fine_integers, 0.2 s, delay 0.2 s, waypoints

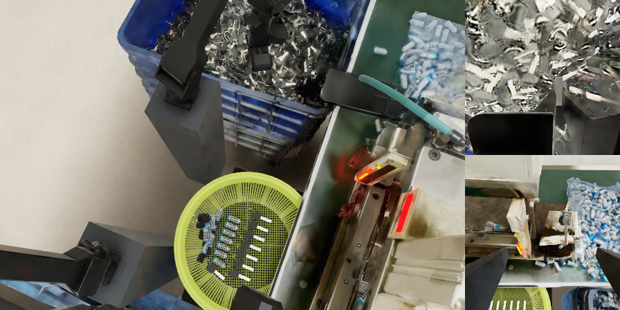R 350 -202 287, 77 0 -63, 1 -100 0, 86. L 91 491 -187, -1 -3 -100, 50 -86 2, 5. Camera 244 -73 767, -10 24 -97, 93 38 0
34999,-20184,28741,28396,117,13435,8600,9106,49138,-18722,30070,8081,-325,479

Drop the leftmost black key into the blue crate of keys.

35002,-20184,28765,28392,107,13448,8600,9104,49130,-18725,30193,8046,-285,3592
